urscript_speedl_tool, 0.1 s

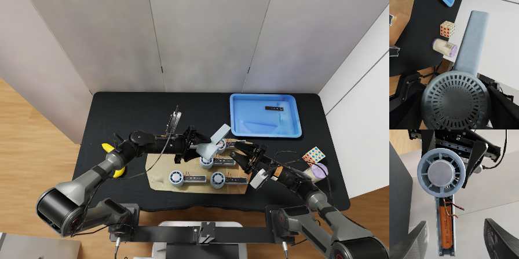R 135 724 297, -87 -3 49, 13 -98 17, 51. L 30 727 313, 91 40 12, 34 -87 35, 59. Camera 1013, 0 89 46, 100 0 0

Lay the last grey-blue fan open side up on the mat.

speedl(in_tool([0.000, 0.000, 0.000, 0.00, 0.00, 0.00]), a=5) # right
rq_move(121) # right
speedl(in_tool([-0.026, 0.012, 0.007, -0.04, -0.05, -0.03]), a=5) # left
rq_move(211) # left
